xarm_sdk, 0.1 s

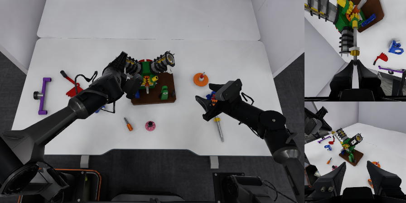R 291 -184 236, 65 58 -49, 67 -74 0, 60. L 375 132 235, 69 11 -72, -66 51 -55, 9. Camera -1 3 849, 39 -1 -92, 1 -100 2
right.set_servo_cartesian([290.8, -184.5, 236.3, 179.8, -60.6, 42.4])
right.set_gripper_position(513)
left.set_servo_cartesian([374.5, 131.6, 234.7, -142.4, 24.9, -109.6])
left.set_gripper_position(81)

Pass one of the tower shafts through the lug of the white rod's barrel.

right.set_servo_cartesian([290.9, -184.5, 236.2, 179.8, -60.6, 42.3])
right.set_gripper_position(508)
left.set_servo_cartesian([374.6, 129.4, 230.9, -136.8, 27.3, -113.2])
left.set_gripper_position(0)
